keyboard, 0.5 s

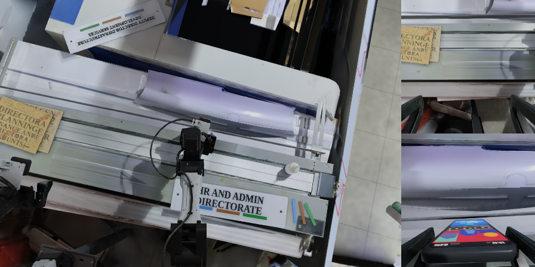R -4 1176 230, 16 75 64, 97 1 -25, 80. L -472 898 41, 10 87 48, 98 0 -21, 98. Camera 1223, 0 98 19, 100 0 0

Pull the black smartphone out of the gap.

R> a1 r34 x19
